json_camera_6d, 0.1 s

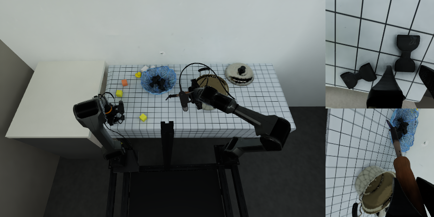R 145 -75 859, -16 -13 98, -25 -95 -17, 30. L -309 64 1086, 8 44 90, 21 87 -44, 50. Camera 1008, -2 -46 -89
{"right": {"position": [0.145, -0.075, 0.859], "rotation": [-0.955, 0.269, -0.122, -0.248, -0.954, -0.166], "gripper": 0.030}, "left": {"position": [-0.309, 0.064, 1.086], "rotation": [0.975, -0.219, 0.020, 0.205, 0.872, -0.443], "gripper": 0.050}}

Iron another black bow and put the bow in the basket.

{"right": {"position": [0.145, -0.075, 0.859], "rotation": [-0.955, 0.268, -0.124, -0.247, -0.955, -0.166], "gripper": 0.000}, "left": {"position": [-0.306, 0.067, 1.092], "rotation": [0.973, -0.228, 0.015, 0.211, 0.868, -0.450], "gripper": 0.051}}
